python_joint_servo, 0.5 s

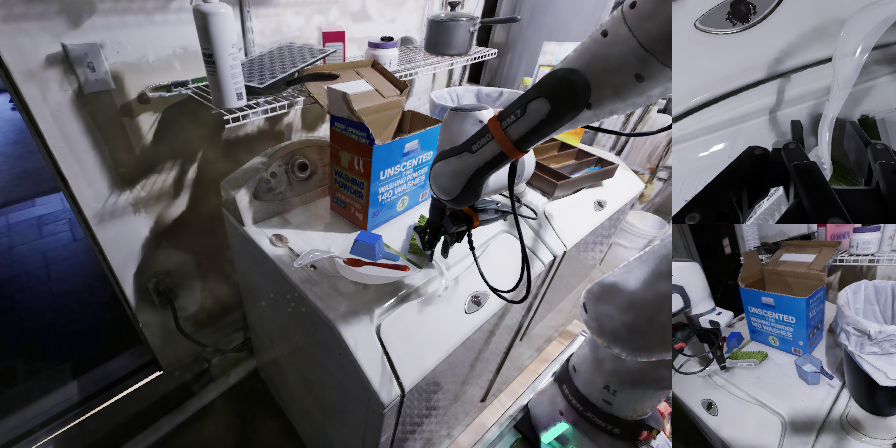R joints -17 -14 13 -159 3 145 11, 371 -38 33, -3 0 -100, 31 95 -1, 37. Camera 17 517 567, 65 -48 -59, -58 -81 1
arm.servo_j([-0.305, -0.249, 0.219, -2.780, 0.055, 2.529, 0.193])
arm.gripper.move(0.037)

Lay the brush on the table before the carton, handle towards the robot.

arm.servo_j([-0.314, -0.203, 0.225, -2.781, 0.048, 2.592, 0.206])
